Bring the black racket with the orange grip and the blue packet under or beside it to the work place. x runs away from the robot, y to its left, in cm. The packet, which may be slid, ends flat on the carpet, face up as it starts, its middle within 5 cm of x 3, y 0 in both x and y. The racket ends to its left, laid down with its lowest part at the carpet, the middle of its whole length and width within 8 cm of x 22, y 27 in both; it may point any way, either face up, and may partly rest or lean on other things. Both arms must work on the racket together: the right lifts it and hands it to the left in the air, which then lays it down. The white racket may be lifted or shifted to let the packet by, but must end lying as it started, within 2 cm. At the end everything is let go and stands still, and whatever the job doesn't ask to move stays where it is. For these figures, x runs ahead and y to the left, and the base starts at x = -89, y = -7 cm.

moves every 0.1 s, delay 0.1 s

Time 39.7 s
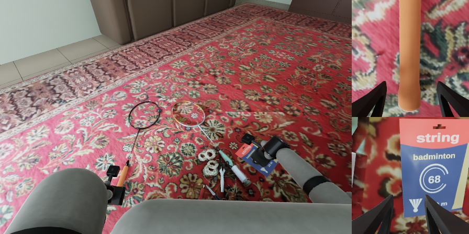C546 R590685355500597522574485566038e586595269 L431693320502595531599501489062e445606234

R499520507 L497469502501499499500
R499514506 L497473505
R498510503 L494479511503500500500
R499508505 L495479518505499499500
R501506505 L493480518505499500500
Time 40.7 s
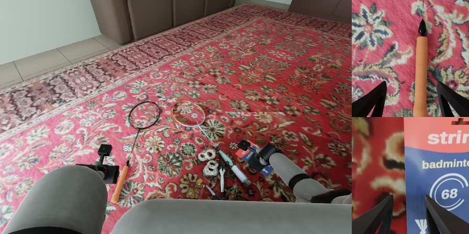C546 R589696356500597523573484566038e579596275 L426673337502588547600501492062e443605237

R501498503 L491485528508498500500
R501498502 L493486526508498499500
L493488520507498499500
L494491516505498499500
L495492513504499500500
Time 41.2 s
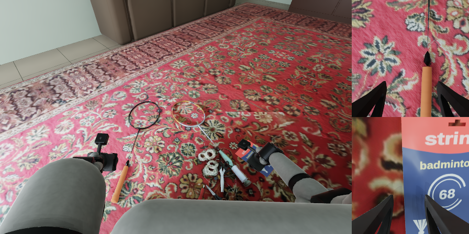C546 R589696357501597524573484566038e579596275 L424667350502581558600501495062e444606243

L496492512504499500500
L497495508
L497496506
L496496506502499500500
L497495507
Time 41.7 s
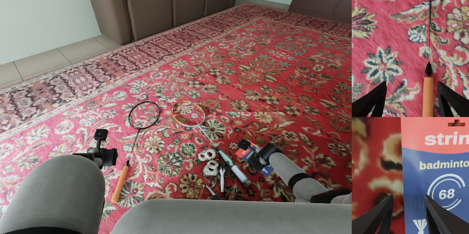C546 R589696357501597524573483566038e579596275 L423665354502579561600501495062e444606245

L497496506502499499500
L497496506502499499500
L497496504
L497498501
L498499500
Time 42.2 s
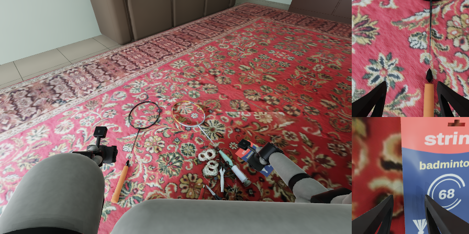C546 R589696357501597524573483566038e579596275 L423664356502578563600501496062e445606247

L498499500
L498498500
L498498500
L498499500
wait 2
R500500500
R500501500
R500502500
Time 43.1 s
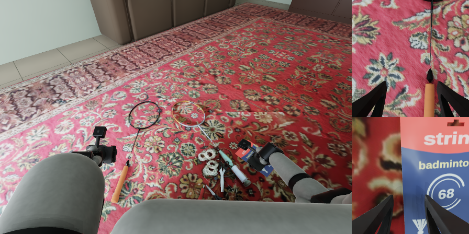C546 R590696357501597524573483566038e579596275 L422664356502577563600500496062e445606247

R498502500
R497502500
R498502500
R499502500
R499502500
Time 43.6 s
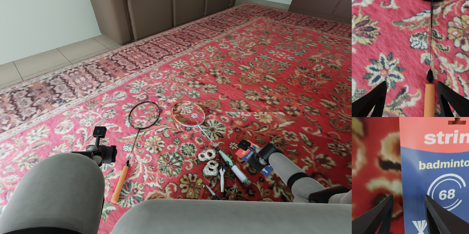C546 R590696357501597523574483566038e578596276 L422664356502577563600500496062e445606247

R498502500
R498502500
R498502500
R498502500
R500500500
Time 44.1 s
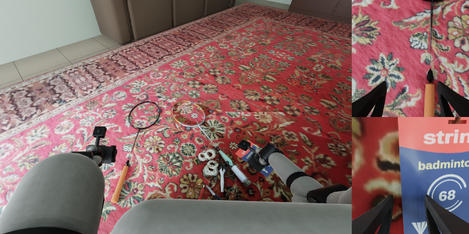C546 R590697357501597524574483565038e577595277 L422664356502577563600500496062e445606247

R500500500
hold
hold
R499500499500500500495
R499501499500500500495
R499501499500500500493
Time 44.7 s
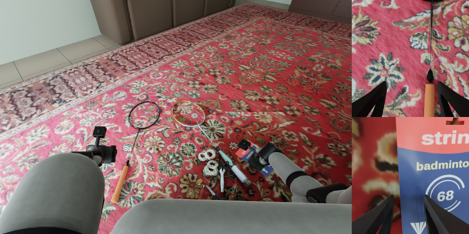C546 R590697358501597524574483565033e577595278 L422664356502577563600500496062e445606247

R499500500500500500493
R499500500500500500493
R499500499500500500493
R500500499500500500493
R500499500500500500493
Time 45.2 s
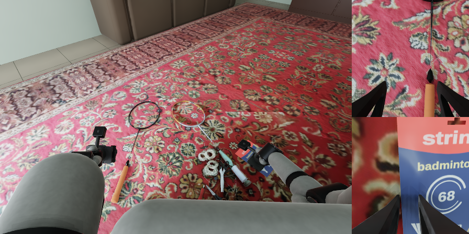C546 R590697357501597524574483566021e577595278 L422664356502577563600500496062e445606247

R500499501500500500493
R500499501500500500493
R500499500500500500495
R500499500500500500495
R500499500500500500495
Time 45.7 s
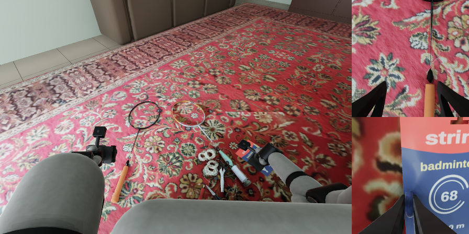C546 R590697357501597524574483566010e577595278 L422664356502577563600500496062e445606247

R501499500500500500495
R501499500500500500506
hold
hold
hold
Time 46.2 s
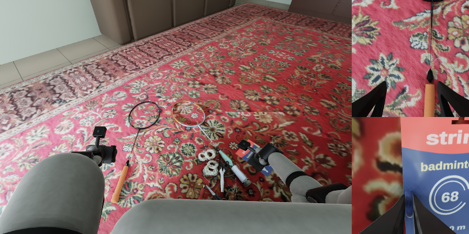C546 R590697357501597524574483566009e577595278 L422664356502577563600500496062e445606247

R501491501499500501500
R502483503498500502500
R507470505496499504500
R510463505495499504500
R513456508496499504500
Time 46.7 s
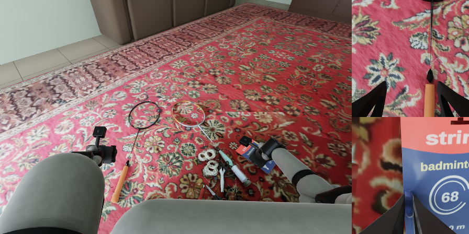C546 R590688359496598519573490567009e583593276 L422664356502577563600500496062e445606247

R512453509496499505500
R511457507495499505500
R511461506495499504500
R506470504497500502500
R503477502
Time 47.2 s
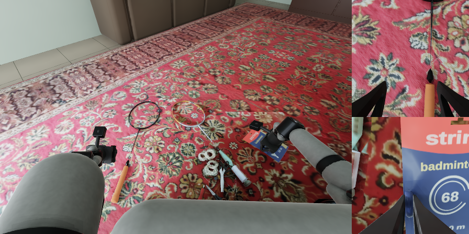C546 R595670362489598514573499569009e592586276 L422664356502577563600500496062e445606247

R500484500
R500489498
R500484498
R499476499
R493471503499497501500e507493498
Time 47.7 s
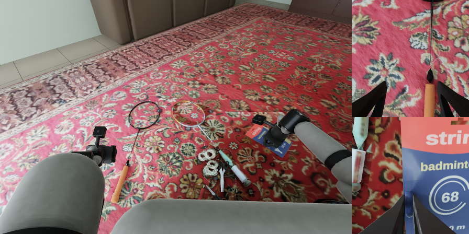C546 R595660363488598513573500569009e596583275 L422664356502577563600500496062e445606247

R489470506499495500500e505492502
R479479512500492500500
R472487517501490500500
R469494518500489500500
R469498516500490501500
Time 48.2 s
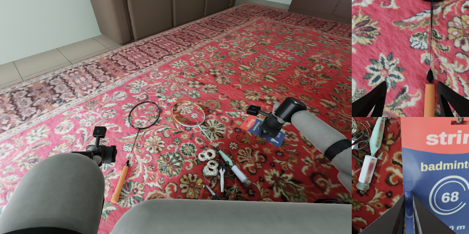C546 R585652368487599511562500578009e596580279 L422664356502577563600500496062e445606247

R478497513500492501500
R483497510500494500500
R486498508499495500500
R485499507499495501500
R488498506500496501500
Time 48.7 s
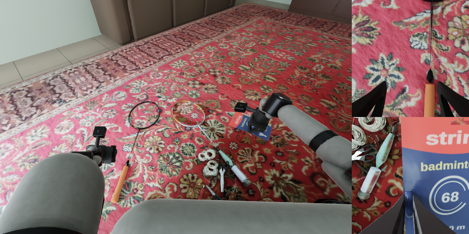C546 R576652374485598509554500584009e591579284 L422664356502577563600500496062e445606247

R491498504500497500500
R494500502
R494500502499498500500
R493499503499497500500
R492499503499497500500
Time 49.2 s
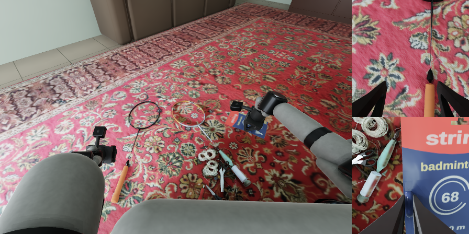C546 R574652375485598509551500586009e589578286 L422664356502577563600500496062e445606247

R492499504500497500500
R495499502
R497499500
hold
hold
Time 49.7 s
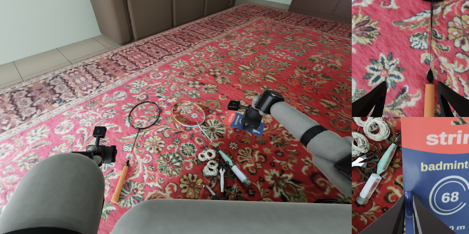C546 R572652376485598509548500588009e587578288 L422664356502577563600500496062e444606246

B498502506
B496504511
B494507516
B493509518
B493510519
B493510519
B493510519
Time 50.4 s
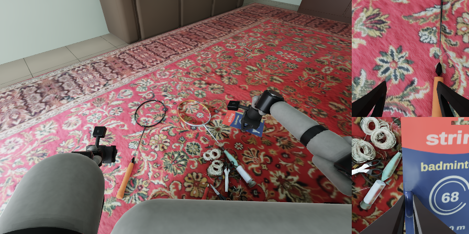C546 R571651376485598508548500588009e588578288 L422664356502577563600500496062e445606247

B493510519
B493510518
B493510518
B493510518
B493511518
